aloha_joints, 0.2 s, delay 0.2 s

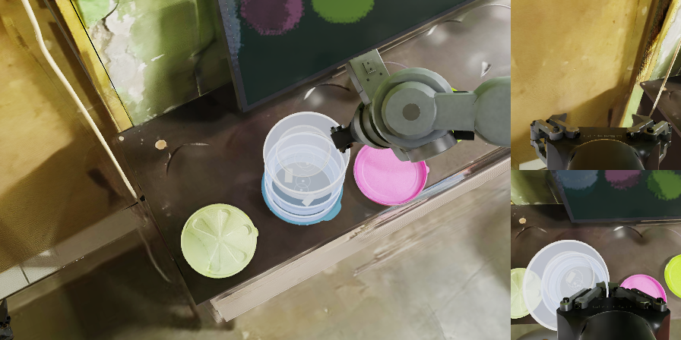R joints 31 20 -86 124 137 -27 60, 420 -282 221, 35 -4 -93, 0 -100 4, 5. L joints 116 -43 -60 -125 -50 33 5, 419 346 228, 78 -21 -58, -26 -97 0, 102. Camera 108 32 1093, 34 -17 -92, -44 -90 0
[2.021, -0.748, -1.044, -2.190, -0.877, 0.579, 0.080, 1.00, 0.542, 0.351, -1.507, 2.158, 2.386, -0.471, 1.049, 0.05]

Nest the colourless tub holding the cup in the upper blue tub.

[2.021, -0.748, -1.044, -2.190, -0.877, 0.579, 0.080, 1.00, 0.531, 0.395, -1.513, 2.152, 2.398, -0.445, 1.087, 0.00]
